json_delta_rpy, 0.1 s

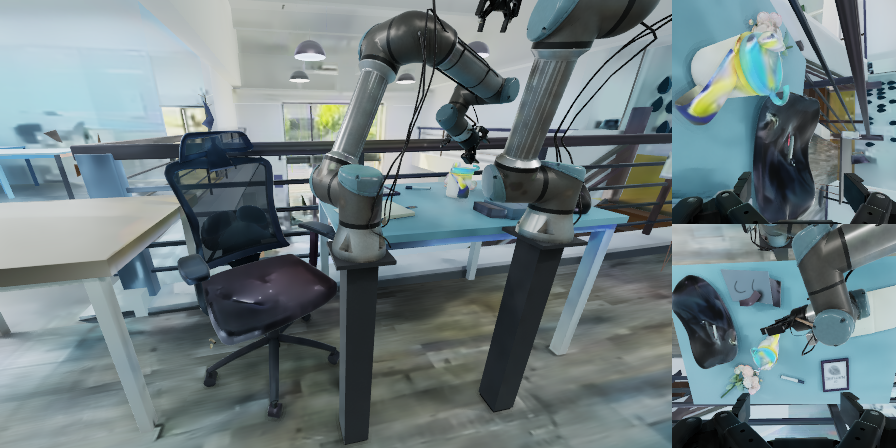R 350 -262 664, 29 -3 -96, 2 100 -3, 87. L 380 -342 240, 29 -83 -48, 12 -46 88, 88. Camera -661 506 350, 92 -18 -34, -19 -98 0

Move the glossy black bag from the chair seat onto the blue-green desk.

{"right": {"grip": 1.00}, "left": {"position": {"x": 0.1, "y": -0.7, "z": -0.2}}}
